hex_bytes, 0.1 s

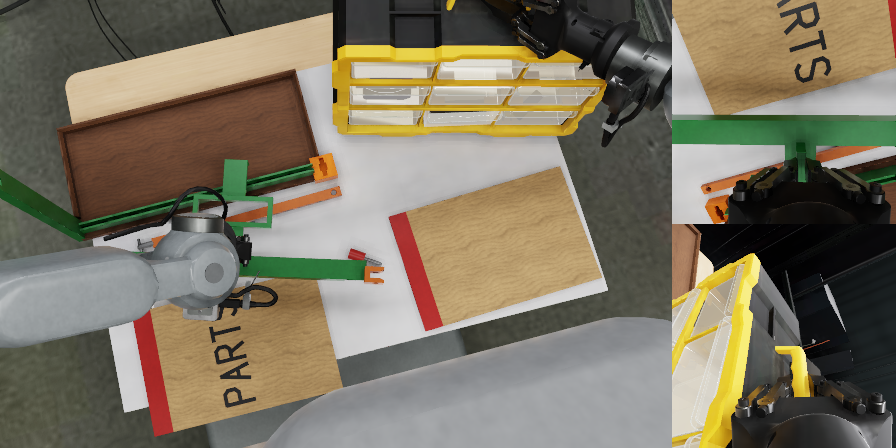R 190 862 491, -75 29 60, 0 -90 44, 21. L -161 1095 203, 0 97 23, -100 -1 4, 10. Camera 1197, 0 98 21, 100 0 0

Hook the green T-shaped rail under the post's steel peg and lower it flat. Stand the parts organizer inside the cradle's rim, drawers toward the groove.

800800800800800800FFF85E7F77F080280D7F3FFF
